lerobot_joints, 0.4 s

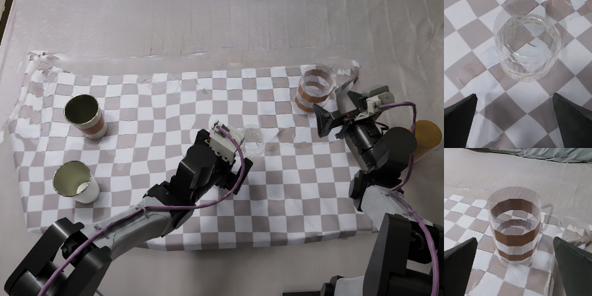R joints -18 90 34 57 -37 1, 427 -283 128, 95 32 2, 32 -95 -1, 86. L joints -41 96 45 25 -2 -1, 340 -44 29, 69 -57 -45, -64 -77 0, 87. Camera 7 -23 855, 40 0 -92, -5 -100 -2
{"right_j1.pos": -18.2, "right_j2.pos": 89.6, "right_j3.pos": 34.0, "right_j4.pos": 56.8, "right_j5.pos": -37.2, "right_j6.pos": 1.5, "right_grip.pos": 99, "left_j1.pos": -41.2, "left_j2.pos": 96.3, "left_j3.pos": 44.8, "left_j4.pos": 24.6, "left_j5.pos": -1.5, "left_j6.pos": -0.6, "left_grip.pos": 99}

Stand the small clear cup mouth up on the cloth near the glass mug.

{"right_j1.pos": -18.2, "right_j2.pos": 89.6, "right_j3.pos": 34.1, "right_j4.pos": 56.8, "right_j5.pos": -37.2, "right_j6.pos": 1.5, "right_grip.pos": 100, "left_j1.pos": -41.9, "left_j2.pos": 96.7, "left_j3.pos": 46.1, "left_j4.pos": 25.3, "left_j5.pos": -0.1, "left_j6.pos": 0.3, "left_grip.pos": 100}
